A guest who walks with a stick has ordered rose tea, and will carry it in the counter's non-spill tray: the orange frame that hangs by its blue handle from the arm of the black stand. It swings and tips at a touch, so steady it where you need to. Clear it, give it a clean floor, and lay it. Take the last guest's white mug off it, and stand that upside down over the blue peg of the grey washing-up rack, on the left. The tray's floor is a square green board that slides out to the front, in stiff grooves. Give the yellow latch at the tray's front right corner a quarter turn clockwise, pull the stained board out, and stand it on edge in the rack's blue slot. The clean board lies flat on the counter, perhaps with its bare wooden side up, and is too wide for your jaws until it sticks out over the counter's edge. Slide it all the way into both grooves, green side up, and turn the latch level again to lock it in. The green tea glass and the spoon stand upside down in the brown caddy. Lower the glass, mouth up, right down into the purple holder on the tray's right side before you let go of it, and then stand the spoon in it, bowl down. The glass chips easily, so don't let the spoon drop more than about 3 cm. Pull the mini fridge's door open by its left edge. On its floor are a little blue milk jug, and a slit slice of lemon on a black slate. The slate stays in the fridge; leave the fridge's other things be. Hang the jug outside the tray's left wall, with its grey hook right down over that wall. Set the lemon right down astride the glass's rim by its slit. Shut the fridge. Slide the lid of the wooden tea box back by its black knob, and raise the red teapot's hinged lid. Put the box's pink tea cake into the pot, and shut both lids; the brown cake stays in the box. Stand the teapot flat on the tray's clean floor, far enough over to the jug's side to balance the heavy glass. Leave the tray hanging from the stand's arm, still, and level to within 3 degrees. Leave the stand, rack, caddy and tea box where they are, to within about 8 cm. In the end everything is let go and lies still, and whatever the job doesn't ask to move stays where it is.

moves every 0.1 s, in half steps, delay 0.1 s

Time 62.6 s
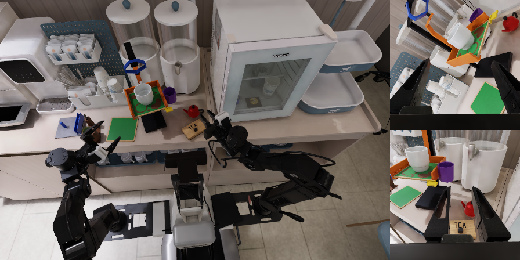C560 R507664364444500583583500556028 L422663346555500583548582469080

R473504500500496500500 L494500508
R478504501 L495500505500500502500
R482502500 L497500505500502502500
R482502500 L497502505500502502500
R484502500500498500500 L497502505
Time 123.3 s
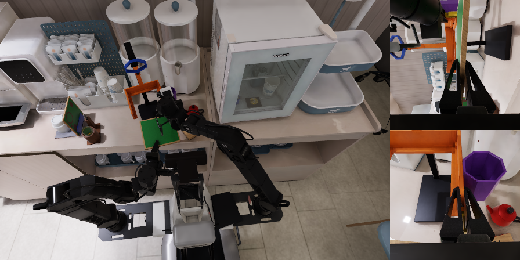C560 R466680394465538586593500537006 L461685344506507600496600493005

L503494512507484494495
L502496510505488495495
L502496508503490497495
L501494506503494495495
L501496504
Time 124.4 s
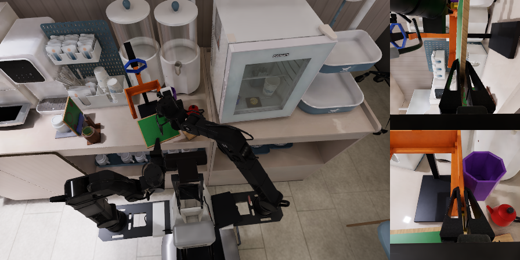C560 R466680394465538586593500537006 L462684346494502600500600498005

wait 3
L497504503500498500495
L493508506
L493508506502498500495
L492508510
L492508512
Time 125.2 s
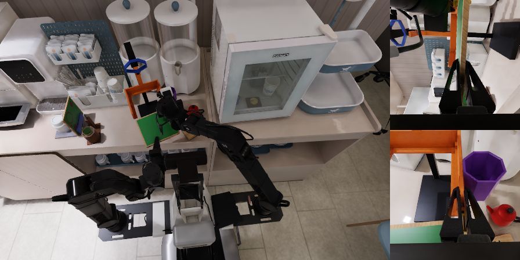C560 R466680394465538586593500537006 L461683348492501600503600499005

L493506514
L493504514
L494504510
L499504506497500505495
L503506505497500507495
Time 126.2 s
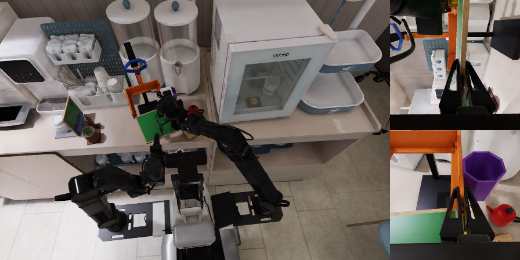C560 R466680394465538586593500537006 L460685352491502600498600497005

L499502506
L499502504502504498495
L497502505
L497504503501502496495
L497506505501502496495
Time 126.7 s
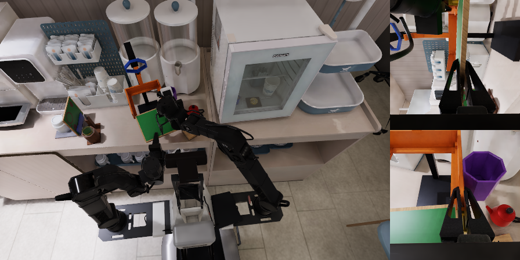C560 R466680394465538586593500537006 L459685353492502600499600498005

L493504506
L490502509500504498495
L489502507500506500495
L489500507500506500495
L489498505500506500495
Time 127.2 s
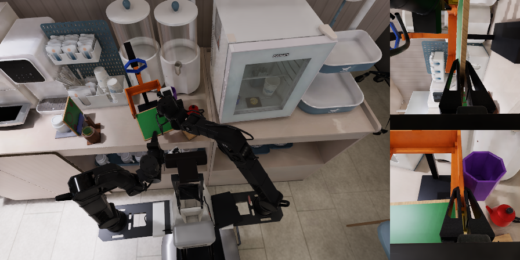C560 R466680394465538586593500537006 L457685355495501600501600499005

L487496505500508500495
L489496505
L492498502
hold
hold
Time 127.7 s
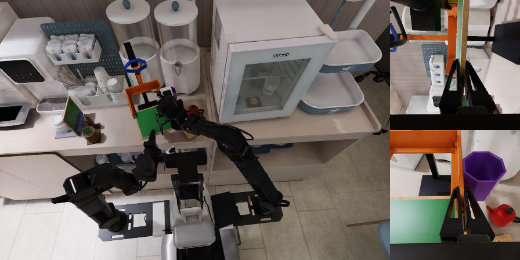C560 R466680394465538586593500537006 L456685357499502600501600498005

hold
L490498519
L483498541
L475500553
L474500557
L476498557
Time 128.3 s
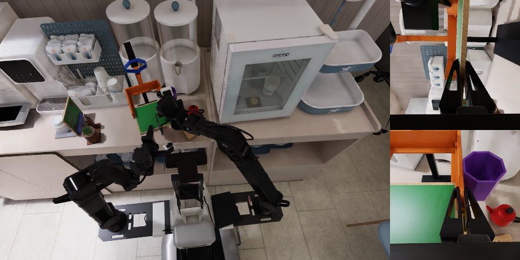C560 R466680394465538586593500537006 L452685364500502600500600498005

L476500557
L476500557
L476498559
L476498559
L476498557
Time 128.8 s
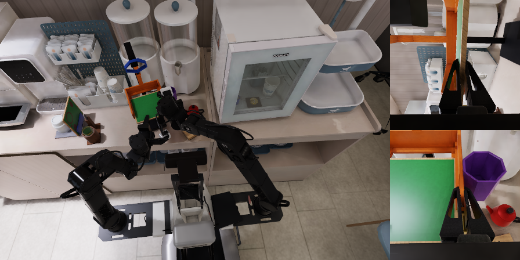C560 R466680394465538586593500537006 L447686377500502600500600498005

L482498545
L485498534
L490498527
L489498525
L491496516
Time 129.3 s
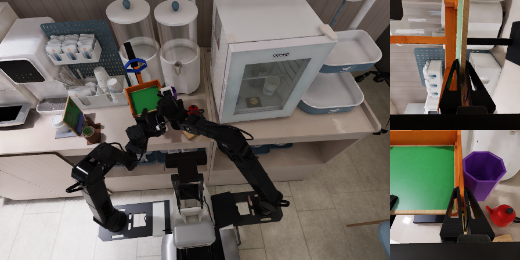C560 R467680395466537586593501536006 L444686385501502600500600498005

R497502495 L490498510
R494502491 L494500499
R494502491 L498500490
R494500493 L498500490500496500521
R497500495 L499500494500498500521
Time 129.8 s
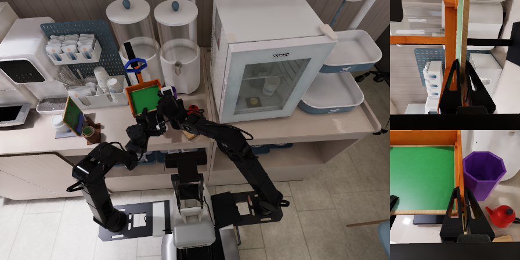C560 R466680395466537586593501537006 L444686385500502600500600498007

L500500498500500500516
hold
L502504500
L502504500
L500504500
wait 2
L508502482
L513502468
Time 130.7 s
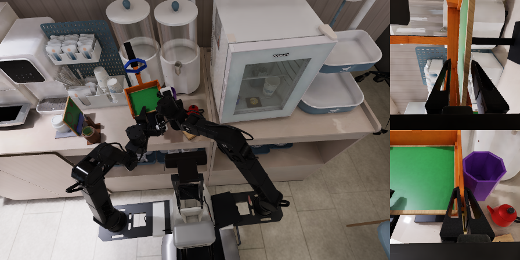C560 R466680394465538586593501537006 L444685385499501600501600499025

L518500463
L513498468
L511500475
L508500482
L507500486
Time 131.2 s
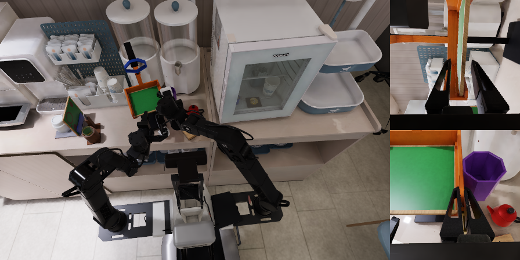C560 R466680394465538586593501537006 L447685378499501600501600499025

L507500486
L507500484
L506500482
L504500489
L503500493
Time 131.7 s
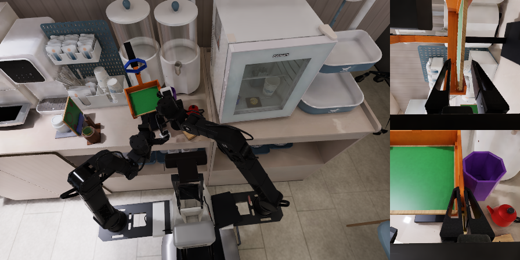C560 R466680394465538586593501537006 L448685375499501600501600499025

L503500493
L503500495
hold
hold
hold
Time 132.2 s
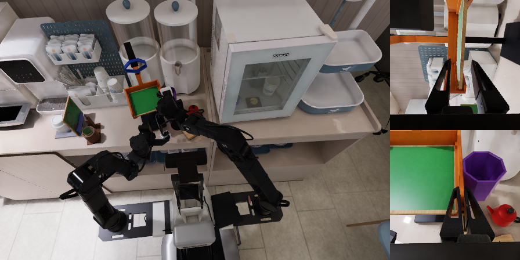C560 R466680394465538586593501537006 L448685374499501600501600499025

R500500500500500500515 L483510488496498484540
R500500500500500500515 L466516477491498469540
R500500500500500500512 L454522471488498466535
L452522470490496465515
R504488489 L448526477488492466506
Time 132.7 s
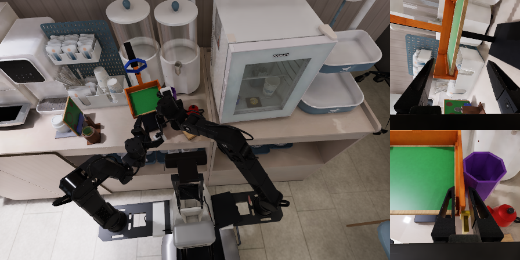C560 R466680394465538586593500537018 L443687370499506600522597494070

R507476478 L445528484488492466500
R516470453503500503500 L439524495490490467500
R522474433505502503500 L435524503489490470500
R518488443 L450518505491492479500
R505506450511504502500 L445514509493490479500
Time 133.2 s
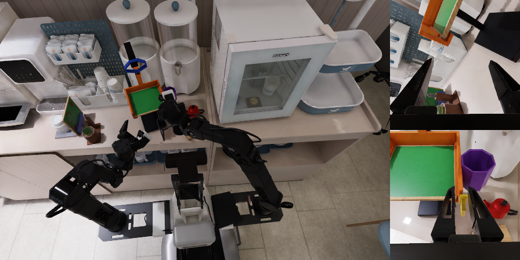C560 R469675385465536587593500537018 L430693368496516599550586488074

R500518453522512505500 L436518515492490473500
R496530456516508500500 L439516512493488479500
R498538472515496503506 L437514510495488479500
R508536492521492512506 L432514509496488472500
R514534497517494511500 L436512508495486479500
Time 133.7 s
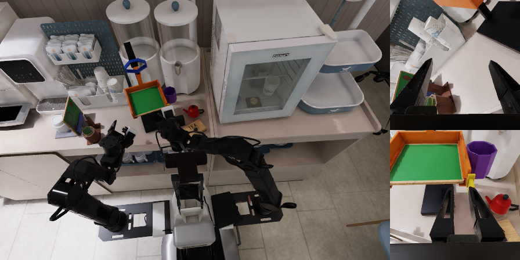C560 R469678377467520592594500534021 L417696371493521597568573489074

R520538506518496506500 L437516504495486479500
R520532518525494509500 L433518503495486470500
R520530518516498507500 L443514503495488479500
R512530509 L443512501495488479500
R502508502 L434512501497486470500
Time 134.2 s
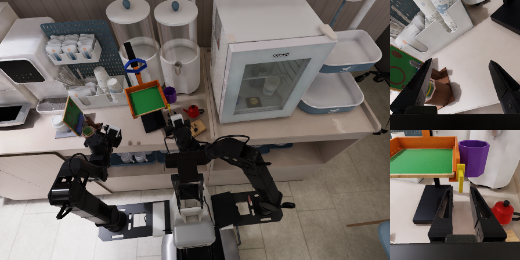C560 R473685379463503593593500537023 L403699371489527596582557493074

R500494500 L421516495498480466500
L423516493496478466500
L428516490497478468500
L432512489499480467500
L457510493499488480500
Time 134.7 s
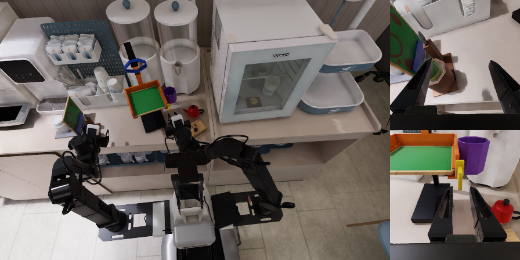C560 R473686379463503593593500537023 L387703369484533593595530506074

L461508492500488484500
L463508492501488479500
L459508489501486479500
L474506494499492488500
L480506494500494490500
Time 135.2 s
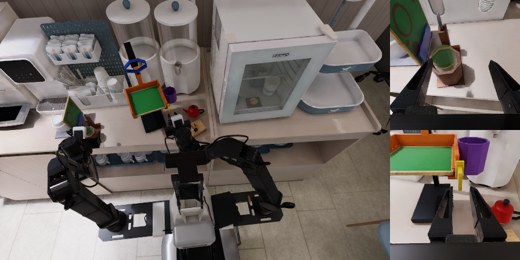C560 R473686379463503593593500537023 L378704367480536591598514516074

L480504494502494489500
L478504495502492489500
L482506494500494490500
L485504495500496490500
L483502496500494492500
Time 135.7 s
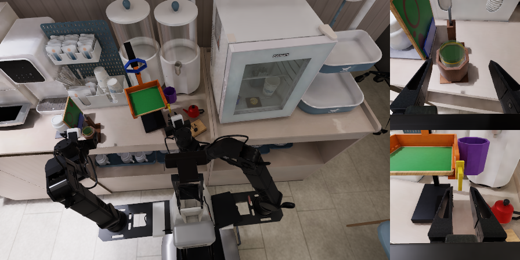C560 R473686379463503593593500537023 L374705365479537591598505520074

L483504496500494492500
L487504497501496494500
L492502500
hold
hold
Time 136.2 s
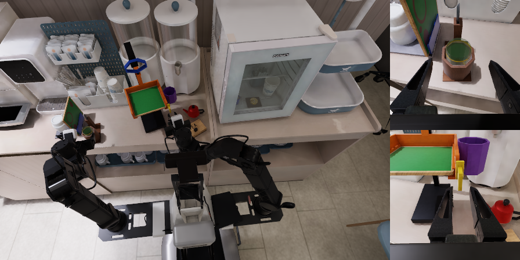C560 R473686379463503593593500537023 L372706364478537590597501524074

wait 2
R493502514 L495512515
R488502529500498502500 L491520531
R485502540 L490528539
R487510544 L491526541
R492506527500502498477 L491524541
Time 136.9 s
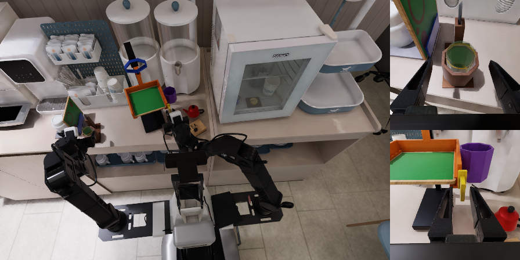C560 R471685384462502592592502538023 L370710370478538590597500524074

R499504513500502500477 L491524543
R501504504500500500488 L494514528500500500460
R500506502500500498495 L499506513500502500460
R500506502500500498495 L500498502500500502460
R500504502500500500495 L500498500500500502460
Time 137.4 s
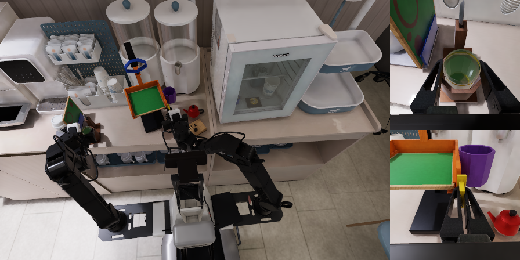C560 R470685386462502593593501538006 L368713376478538590597500523046

R500504502 L502498500500500500460
L502500500500500500460
R500502500512500464495
R500502500527498430495
R500502500532498417495
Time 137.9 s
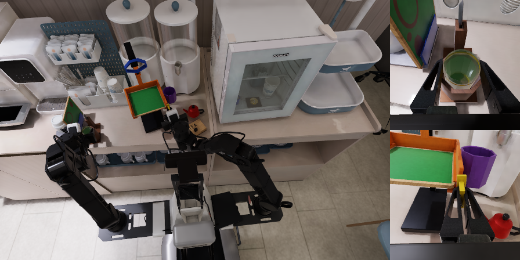C560 R470685386462502593591482538006 L368713376478538590597500524046

R500502500534498416495
R500502500533498419495
R502502500533498419495
R502500502535498418495
R500500502533498419495
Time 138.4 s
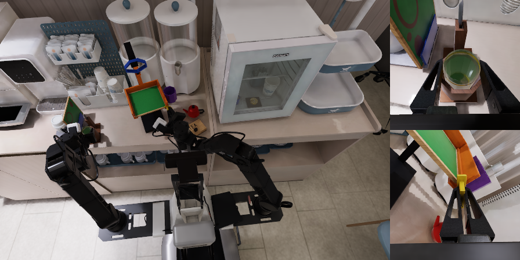C560 R470685386462502592549415522006 L368713376478538590597500524046

R500500502533500419495
R502500500533498419495
R500500500518498455517 L500468500
R500500500506500488517 L500440500
R500504498500500498514 L498440502
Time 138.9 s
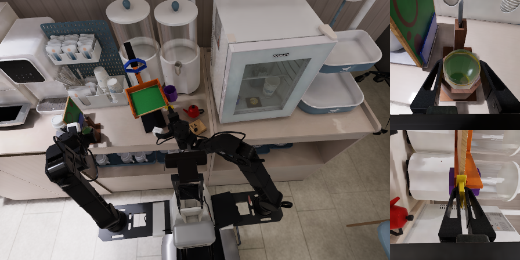C560 R470684387462502593493400499014 L369712375479540589597499524046

L495426505507500505490
L495426503
L495432503507500503490
R510498473497500507500 L518438496512498497490
R519494448495502513500 L540448487510498490490
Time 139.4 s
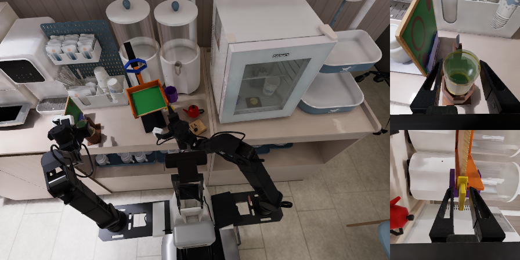C560 R470685386462502593493400500021 L369699376479539589597498524046

R516492445496500511500 L546450487510500491490
R509486467495498515500 L551458482514500489490
R505490487493500522500 L558470475512498483490
R503490495491502525500 L569470468514498482490
R501492496495502515500 L545476480510500490490
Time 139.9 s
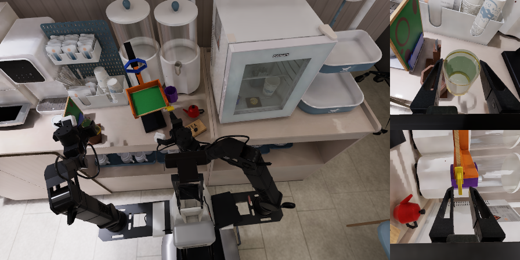C560 R473684379462502592508400506021 L381691371482535592595483525046

R501490494496502517540 L546478475511502487490
R501488494491502525540 L550480466514498480490
R501488494491502525540 L559478462516500480490
R502486491492502527521 L562478465515504478490
R500484492491502531509 L566478466514504472490
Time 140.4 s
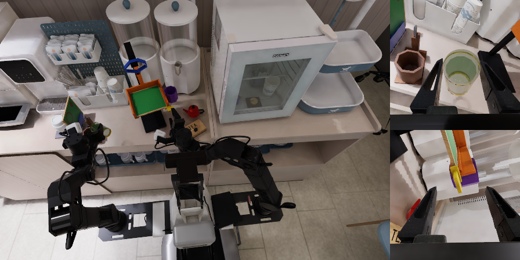C560 R473683378463502593526404512068 L394687364486529595591466524046

R500486492493500524500 L553480473514504478490
R501486494491500525500 L557482481514506478490
R502488491489502531500 L564484485512506473490
R503488493493502522500 L555484489510508479490
R501488494493500522500 L558484495510510479490
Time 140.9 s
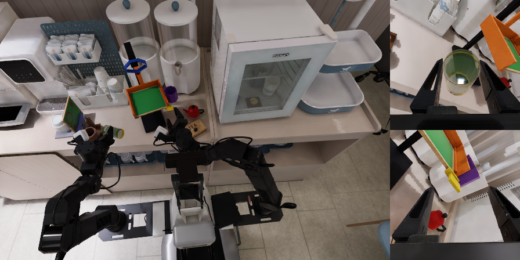C560 R473681376464502593547414520072 L408685359495523597581444517046

R503488493490500529500 L566482501511510475490
R503490493493500524500 L562484502510512479490
R505492493493500522500 L561486505507512478490
R505494493492502527500 L567488507504510474490
R505492495491502525500 L569490507503512479490
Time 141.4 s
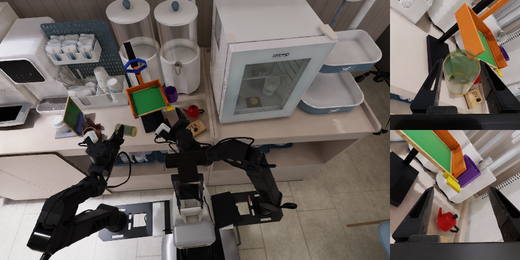C560 R474680375464501593565428526072 L423682359506517598569428508046

R505494495491500525500 L572484508505512478490
R507496494491500525500 L572478508506510472490
R507496494491500523500 L572476508506508474490
R507498494491498525500 L573476512504506474490
R509496494492498527500 L575476516504506472490
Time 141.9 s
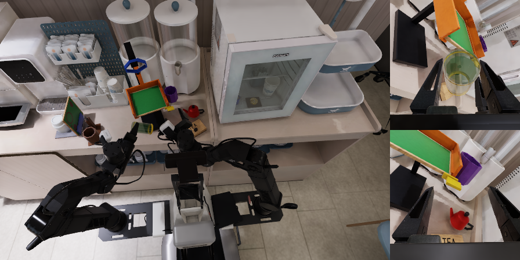C560 R475679374464501593579446531072 L439680361516513598553415503046

R509500496491500525500 L573476516504506474490
R509500496491500525500 L571476517504502472490
R509500496489498525500 L574474520505498470490
R511500495489498525500 L573472522506498472490
R506500492491496525500 L584478518504502472490
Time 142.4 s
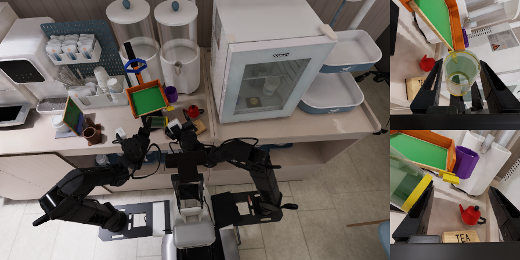C560 R479680374466502594589467532072 L454676365515507599533406502046

R494498485492490528500 L597480513504506470490
R485502481491486525500 L605482509504510470490
R476506477492482520500 L611484499504518472490
R469506474494480518500 L610488489504522474490
R458508471496478509500 L597488484504528483490
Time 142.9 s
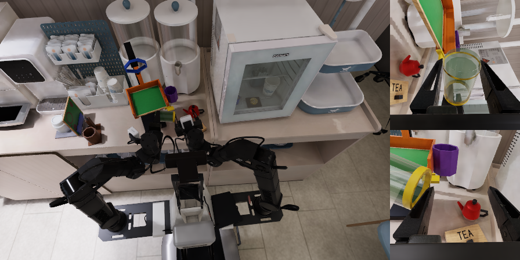C560 R488680377472501596595489528071 L462674370501504600515401504046

R448506469498476500500 L588490482504534489490
R443506468500474500500 L582490481504534491490
R441506468500474500500 L582488481504534491490
R441508468500474500500 L581490479503534493490
R441508468500474498500 L579492480503534493490
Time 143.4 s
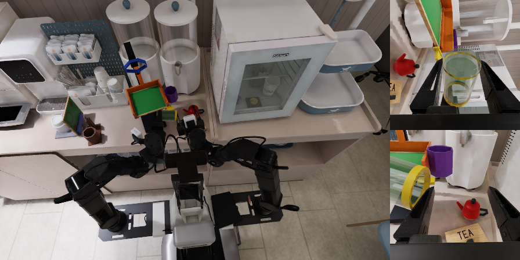C560 R489679377474501596596493526071 L463674370499503600511401503046

R441508468500474498500 L581492479503534493490
R441508468500474498500 L581492479503534493490
R441508468500474498500 L549488481504526491490
R441508468500474498500 L520486479504518491490
R441508468500474498500 L520484481504518491490
R451508472500478498500 L499482488504510491490
R457510475500482498500 L476480493506500490490
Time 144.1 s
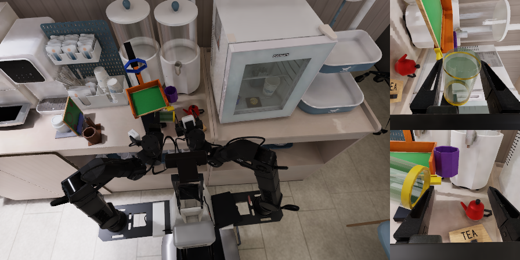C560 R487679376470500595595493530071 L461674368499503600510401503046

R459508474500484498500 L480482494506500492490
R480502474495488513500 L465482498506494492490
R502492475488494529500 L444486498505486493490
R518492490493502522500 L445488500503484495490
R523486491493504524500 L473490500503494497490
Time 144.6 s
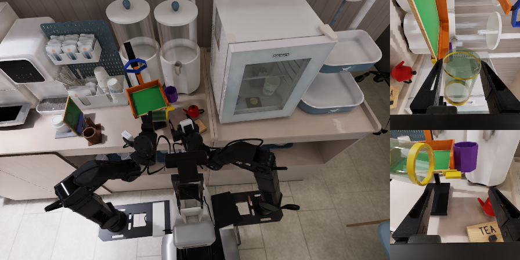C560 R482680370460501592592504540072 L453671368495500600506400500046

R526488488489504531500 L494494499
R531488483486504536500 L496494499
R533484482486506538500 L496494501
R529486483488506536500 L496494501
R526488486488504536500 L496494501
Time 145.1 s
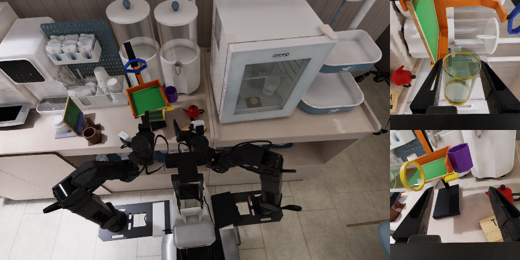C560 R486678367462500592587534536072 L451671368493499600505400500046

R524488486486504538500 L498496498
R524488488486504538500
R520486489488504538500
R518488490488504538500
R514488491486504538500
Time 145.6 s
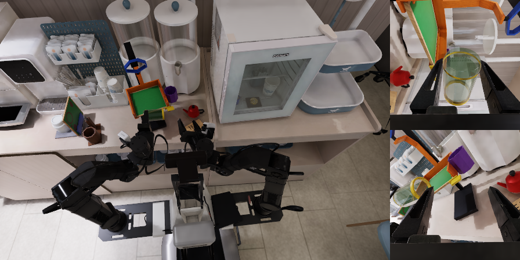C560 R490676363463499593570565529072 L451670368493499600505400499046

R515488493486504536500
R513488493486504536500
R511488493486504538500
R509488494488502538500
R507486496488502538500
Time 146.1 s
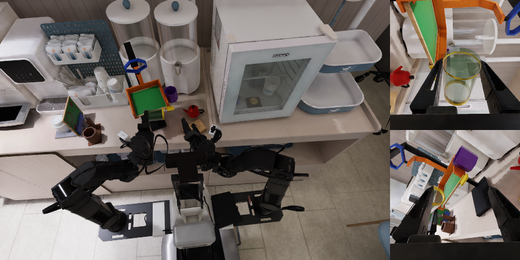C560 R492674361463499593545587518072 L451670368493499600505400499046

R507488496486504538500 L530502504
R509488496486504536500 L559506507
R507490496493504522500 L555508508
R508490498494504520500 L553508508
R506490499491502525500 L549502507
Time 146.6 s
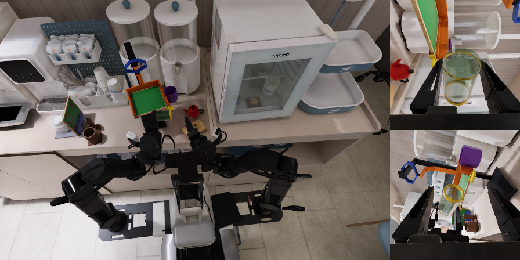C560 R492672360464499593520598508072 L458672368493499600504400499046

R506490499491502525500 L557502506
R506490501497504515500 L536506504
R506494501 L528504504
R507496503 L526502504
R507498503 L530504504
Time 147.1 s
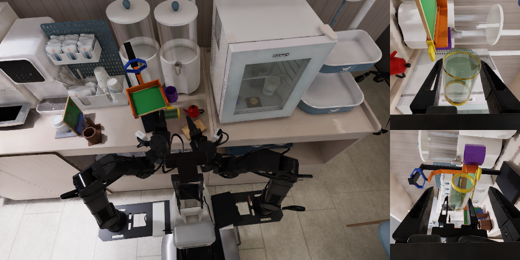C560 R492671359464498593507600504072 L467672369493498600504400499046

R507498503 L526506504
R507498503 L521504503
R505498503 L519502504
L519502502
L519504504
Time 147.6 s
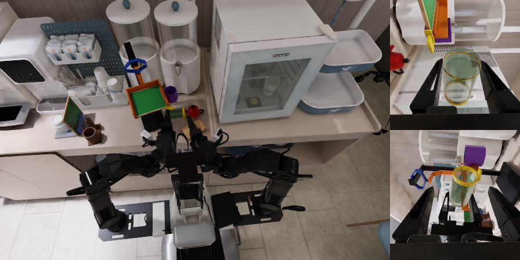C560 R493670359465498594507600504072 L471672370493498600504400499046

L515504503
L509502502
L504502501
L504502501
L504502501
L504502501
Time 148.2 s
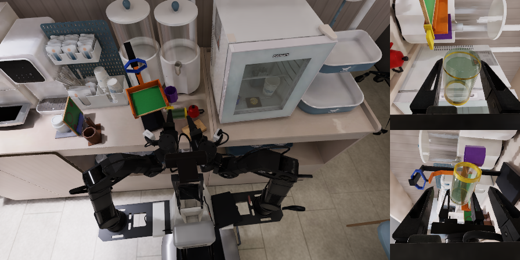C560 R493670359465498594507600504072 L473673370493498600504400499046

hold
hold
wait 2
R493504514498498502500
R487508525495498507500
R483510535496498509500
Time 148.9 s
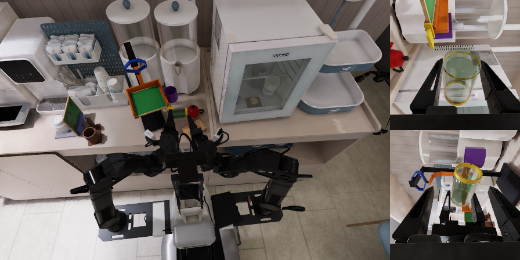C560 R493670361466498594505600504072 L474673370493499600504400499046

R481510535495498507500
R482510537496498509500
R481508535496498509500
R481512535498500509500
R481510535498498509500
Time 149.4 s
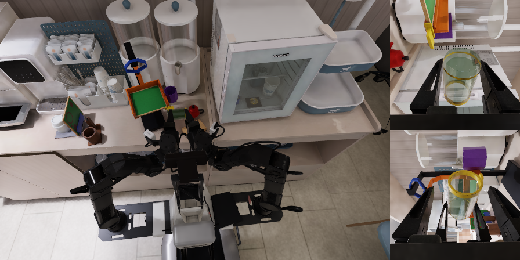C560 R489673369465499594497600500072 L474673370493499600504400499046

R489508523497498505460
R496502509498500502460
R496500501500500500460
R498500498500498500460
R498498498500498500460
